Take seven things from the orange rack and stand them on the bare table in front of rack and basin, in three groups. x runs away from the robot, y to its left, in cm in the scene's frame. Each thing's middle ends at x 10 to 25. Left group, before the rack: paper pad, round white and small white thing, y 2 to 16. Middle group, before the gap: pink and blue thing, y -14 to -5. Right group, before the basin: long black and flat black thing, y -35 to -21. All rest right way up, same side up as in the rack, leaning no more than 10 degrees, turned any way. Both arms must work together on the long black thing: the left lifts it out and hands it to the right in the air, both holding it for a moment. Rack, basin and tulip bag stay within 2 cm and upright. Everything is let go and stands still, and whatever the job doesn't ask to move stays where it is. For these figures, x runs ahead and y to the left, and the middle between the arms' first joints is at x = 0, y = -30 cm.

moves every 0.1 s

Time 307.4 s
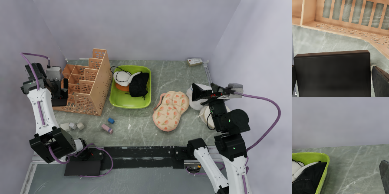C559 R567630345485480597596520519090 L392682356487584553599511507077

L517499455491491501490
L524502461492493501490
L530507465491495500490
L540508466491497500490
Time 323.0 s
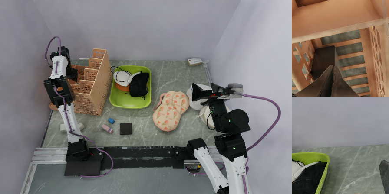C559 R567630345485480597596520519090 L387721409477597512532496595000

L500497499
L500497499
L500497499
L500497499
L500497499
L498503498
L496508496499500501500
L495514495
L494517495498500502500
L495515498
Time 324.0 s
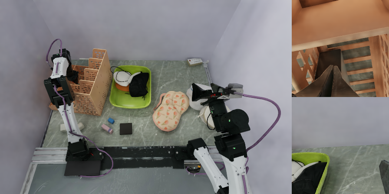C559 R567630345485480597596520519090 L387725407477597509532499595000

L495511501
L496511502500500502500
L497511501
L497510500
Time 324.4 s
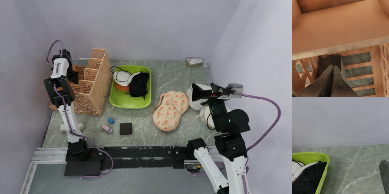C559 R567630345485480597596520519090 L386726408476597509532499595000

L498510499
L502508499
L506507499
L506507498
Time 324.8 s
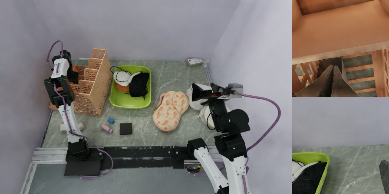C559 R567630345485480597596520519090 L386727407475597509532499595000

L504506499
L506503502
L507501504501500500500
L510502505
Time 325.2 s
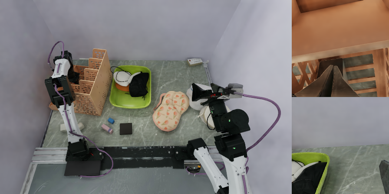C559 R567630345485480597596520519090 L387728407475597508531500595000

L512502507502501499500
L513502507
L512502508503500499500
L512502508
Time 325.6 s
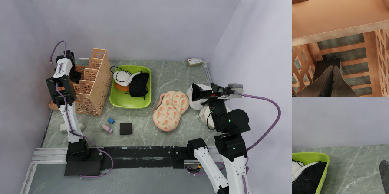C559 R567630345485480597596520519090 L390728409475596509532499595000

L513502508
L513502508502500498500
L513502508502500498500
L513502509503500498500
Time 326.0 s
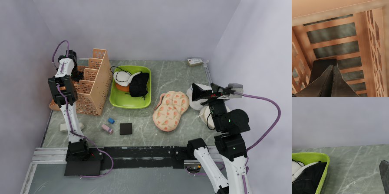C559 R567630345485480597596520519090 L393728410475596511532498595000

L513502510503500498500
L514503511503500498500
L514503511503501498500
L511503509503501498500
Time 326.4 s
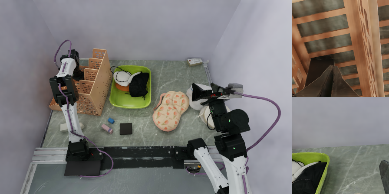C559 R567630345485480597596520519090 L396728411476596512532496595000

L507503508502501498500
L505503506
L504503505
L500500506
L496497506
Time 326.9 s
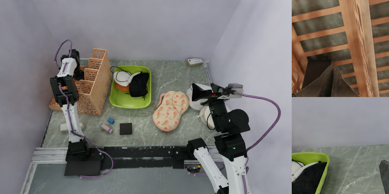C559 R567630345485480597596520519090 L397728412476596513532495595000

L495493503501495494500
L497494496499491490500
L497495489497487486500
L496496485496485483500
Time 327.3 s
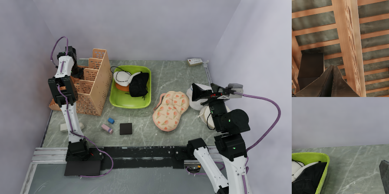C559 R567630345485480597596520519090 L396722414479596516526490596000

L499497486496489486540
L502498488496493490540
L505502491496497493536
L506502494497499495506
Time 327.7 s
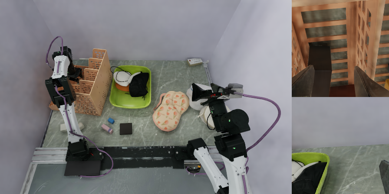C559 R567630345485480597596520519090 L394720411486598513516489598042

L505502497498500496500
L504503497498500497500
L503503498498500497500
L503503498499500497500
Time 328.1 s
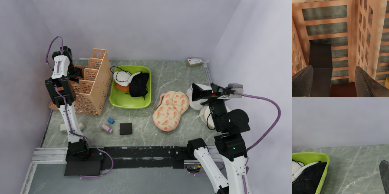C559 R567630345485480597596520519090 L395720411487598513516490598043

L502503498
L501505498
L500505498
L499505498
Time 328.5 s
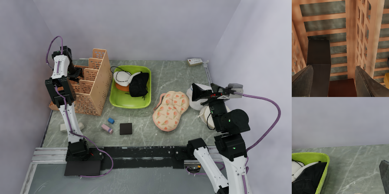C559 R567630345485480597596520519090 L396719411489599513516489598043

L499505498
L498505498
L499505498
L499505498
L500505499
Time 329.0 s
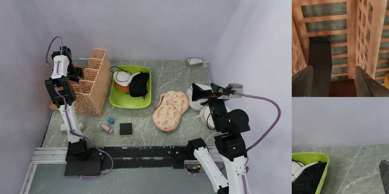C559 R567630345485480597596520519090 L395720411489599513515489598043

L500504499
L500503499
hold
hold
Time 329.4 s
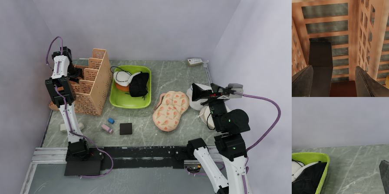C559 R567630345485480597596520519090 L395721411489599512515490598043

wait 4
L502500497498497504495
L503501495496495507495
L504501493495492510500
L505500492494491513500
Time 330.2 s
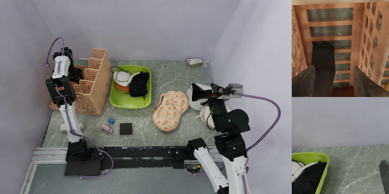C559 R567630345485480597596520519090 L395722410484598509511493599039

L507500490494490514500
L506498489494490514500
L502497488494492511500
L498495488495494509500
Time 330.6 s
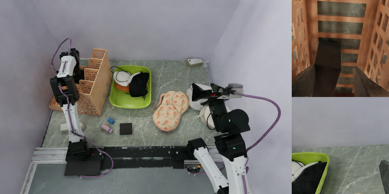C559 R567630345485480597596520519090 L398723408475597501505500600039

L496494491496496506500
L498494494497498505500
L498494496498499504500
L498494497499500504500
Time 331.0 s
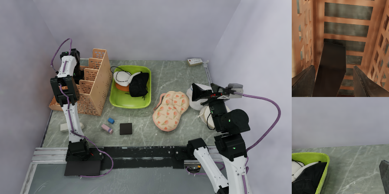C559 R567630345485480597596520519090 L398723407474596499502501600039

L498496497498500504500
L498498497498500504500
L498500497498500503500
L499502498498500503500
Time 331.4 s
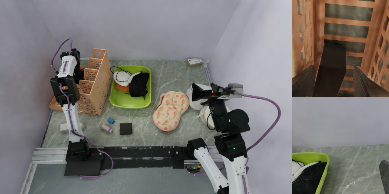C559 R567630345485480597596520519090 L398723407473596499502502600039

L499503498498500502500
L499505499498500502500
L499506500
L499507501499500502500
L500507502500500502500
L500506503502500502500
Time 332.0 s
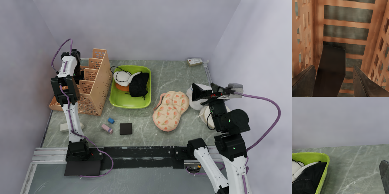C559 R567630345485480597596520519090 L397725407472596499502502600038

L500505503
L500503503
hold
L500497500
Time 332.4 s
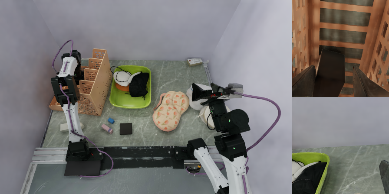C559 R567630345485480597596520519090 L397726408472596500501501600038

L501498501501502500500
L502498503502503498500
L503498504503504497500
L504498505503505495500
L506497506504506493500
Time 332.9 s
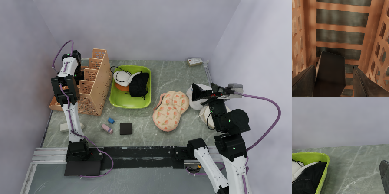C559 R567630345485480597596520519090 L398728408473596501503500600038

L507495506504506492500
L505495505504505493500
L503494504504504495500
L502494504503503496500
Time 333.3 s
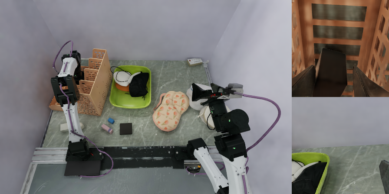C559 R567630345485480597596520519090 L399728409477597502506499600038

L501493503503502497500
L501491503503502498500
L500491503503502498500
L500492503503501499500
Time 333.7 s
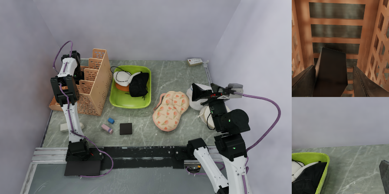C559 R567630345485480597596520519090 L399728409479598503507498600038

L500492502
L500493502
L500496501
hold
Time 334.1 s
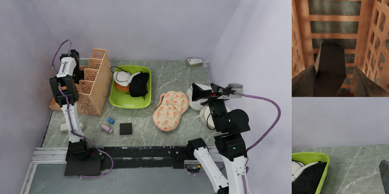C559 R567630345485480597596520519090 L399726409480598505507496600038

L500503501
L500503501
L500502502
L500502501
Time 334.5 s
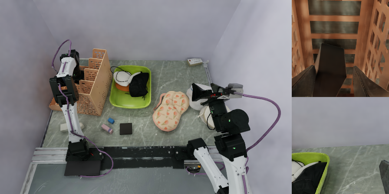C559 R567630345485480597596520519090 L399726409479598506507496600038

L500502500
L500502500
L500502500
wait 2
L502503500500503498500
L503503501500506496500
L505503501500508493500
L505503502501509492500
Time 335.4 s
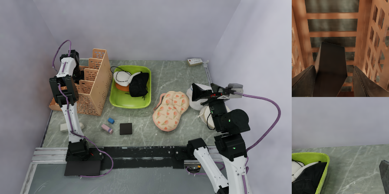C559 R567630345485480597596520519090 L400726409483598507511495599038

L505504502501510492500
L506505502501511492500
L507506502500511492500
L508507501500512491500
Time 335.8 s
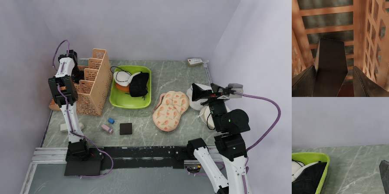C559 R567630345485480597596520519090 L401726409490599509519493598038

L506507501500509493500
L504507502499506495500
L502508502499504497462
L501508502499503498462
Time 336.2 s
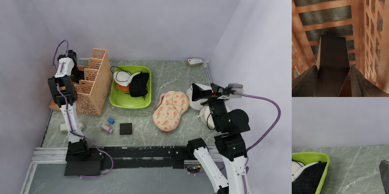C559 R567630345485480597596520519090 L402726409494599510523492597034

L500508502499502498467
L500508502499502498467
L500507502499501499467
L500499501
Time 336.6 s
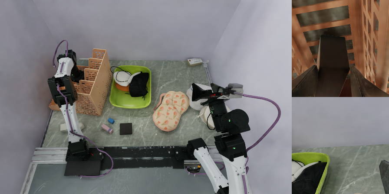C559 R567630345485480597596520519090 L402726410495599510525491596034

L500491500500500500490
L495474500502500500490
L491457499504500499490
L482439501509500499490
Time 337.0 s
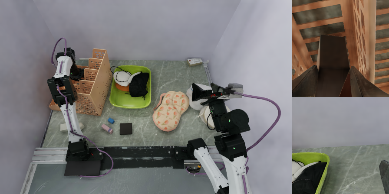C559 R567630345485480597596520519090 L400721412495599514525488596033

L477431499512500498490
L474431495515500497490
L476426495519501497490
L486437496517501498490
